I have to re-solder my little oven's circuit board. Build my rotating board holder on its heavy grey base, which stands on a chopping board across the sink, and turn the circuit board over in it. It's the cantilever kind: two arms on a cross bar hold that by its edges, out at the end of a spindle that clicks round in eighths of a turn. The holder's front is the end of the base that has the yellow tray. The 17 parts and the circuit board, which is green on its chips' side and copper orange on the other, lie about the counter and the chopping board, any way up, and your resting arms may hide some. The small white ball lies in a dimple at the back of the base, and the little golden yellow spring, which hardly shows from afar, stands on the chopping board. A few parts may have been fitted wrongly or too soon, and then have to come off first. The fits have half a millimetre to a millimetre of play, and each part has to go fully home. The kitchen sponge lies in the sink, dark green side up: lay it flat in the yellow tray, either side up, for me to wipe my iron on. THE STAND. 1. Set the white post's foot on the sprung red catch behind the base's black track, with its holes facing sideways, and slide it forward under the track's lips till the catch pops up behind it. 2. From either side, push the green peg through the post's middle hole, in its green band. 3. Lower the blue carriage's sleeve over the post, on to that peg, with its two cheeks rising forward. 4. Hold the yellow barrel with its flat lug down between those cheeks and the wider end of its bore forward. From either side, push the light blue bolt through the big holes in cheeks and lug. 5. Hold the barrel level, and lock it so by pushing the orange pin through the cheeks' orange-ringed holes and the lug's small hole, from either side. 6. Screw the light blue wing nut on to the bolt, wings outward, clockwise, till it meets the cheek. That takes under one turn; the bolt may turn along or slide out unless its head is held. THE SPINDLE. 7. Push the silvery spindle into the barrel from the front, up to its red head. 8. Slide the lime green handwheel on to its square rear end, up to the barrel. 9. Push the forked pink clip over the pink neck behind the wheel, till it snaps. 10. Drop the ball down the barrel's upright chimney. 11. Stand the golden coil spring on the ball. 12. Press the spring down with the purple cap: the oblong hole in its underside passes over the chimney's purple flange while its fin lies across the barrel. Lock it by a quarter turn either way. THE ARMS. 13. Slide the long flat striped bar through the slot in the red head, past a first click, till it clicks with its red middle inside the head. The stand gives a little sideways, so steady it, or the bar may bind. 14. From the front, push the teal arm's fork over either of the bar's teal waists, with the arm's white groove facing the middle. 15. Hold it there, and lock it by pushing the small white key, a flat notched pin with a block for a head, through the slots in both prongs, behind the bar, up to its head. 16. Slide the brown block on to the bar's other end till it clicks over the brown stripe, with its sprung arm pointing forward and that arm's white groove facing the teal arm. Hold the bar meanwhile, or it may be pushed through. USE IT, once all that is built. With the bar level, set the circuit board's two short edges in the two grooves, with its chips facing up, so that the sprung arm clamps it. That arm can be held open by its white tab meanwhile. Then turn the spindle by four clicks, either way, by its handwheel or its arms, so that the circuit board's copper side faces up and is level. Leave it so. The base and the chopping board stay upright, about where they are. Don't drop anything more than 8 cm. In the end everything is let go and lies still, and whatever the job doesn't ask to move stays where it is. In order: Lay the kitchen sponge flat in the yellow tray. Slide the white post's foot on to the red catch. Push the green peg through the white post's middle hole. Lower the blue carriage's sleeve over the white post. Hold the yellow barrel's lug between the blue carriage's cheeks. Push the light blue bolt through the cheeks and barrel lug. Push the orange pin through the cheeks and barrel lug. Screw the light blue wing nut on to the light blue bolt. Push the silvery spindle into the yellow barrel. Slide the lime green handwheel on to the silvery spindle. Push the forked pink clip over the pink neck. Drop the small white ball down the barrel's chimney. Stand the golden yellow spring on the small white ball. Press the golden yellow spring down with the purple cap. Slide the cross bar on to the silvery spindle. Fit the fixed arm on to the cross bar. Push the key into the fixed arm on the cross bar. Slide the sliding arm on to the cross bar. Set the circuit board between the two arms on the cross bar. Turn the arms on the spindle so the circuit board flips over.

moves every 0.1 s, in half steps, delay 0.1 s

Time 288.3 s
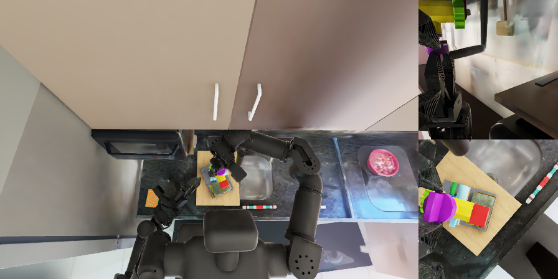C567 R520771324502600498422500437047e591702307 L498765315569470566475405482060e430764195

R496512498508506501490
R498518496504504502490e508492497
R500512498e504490498
hold
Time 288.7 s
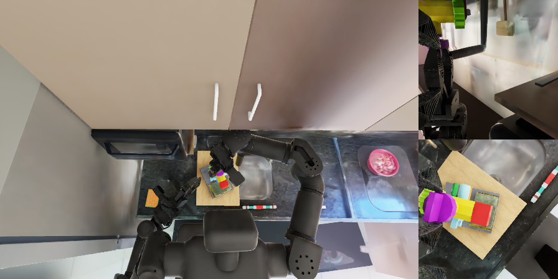C567 R519774323501600502421502439047e593701307 L498765315569470566475405482060e430764195

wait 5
R500504500
R500506500
R500510498
R500510498
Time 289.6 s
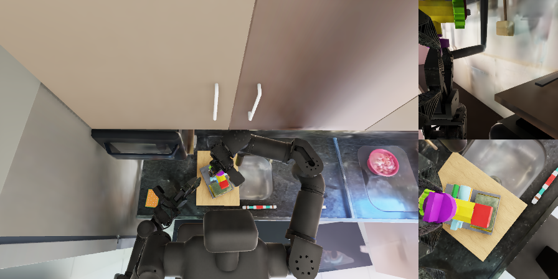C567 R519774324501600503420503440047e593701306 L498765315569470566475405482060e430764195

R502510498
R502510498
R500510498500500498490e498496500
R500512498e496496500
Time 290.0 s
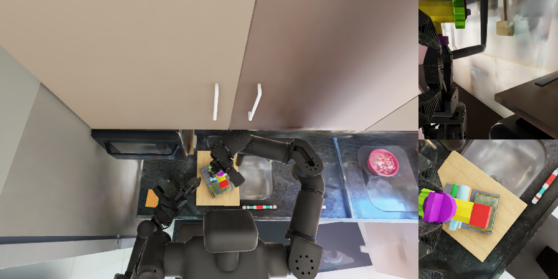C567 R519776323501600502420502440047e593702306 L498765315569470566475405482060e430764195

R500512500
R500510500
R500510500
R502514498
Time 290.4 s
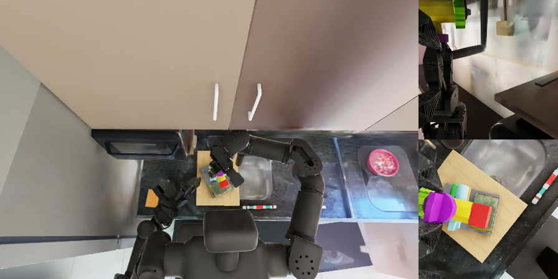C567 R519777323502600503420503440047e593701307 L498765315569470566475405482060e430764195

R502514498
R502514498
R502514498
R502512498
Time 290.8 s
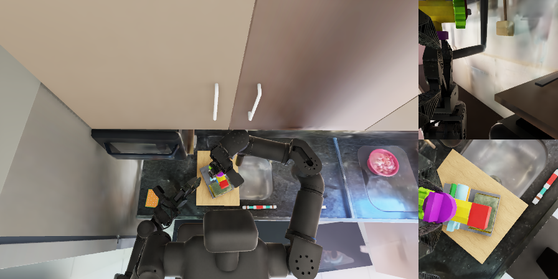C567 R519778323502600503420503440047e593702307 L498765315569470566475405482060e430764195

R500500500
hold
hold
hold
hold
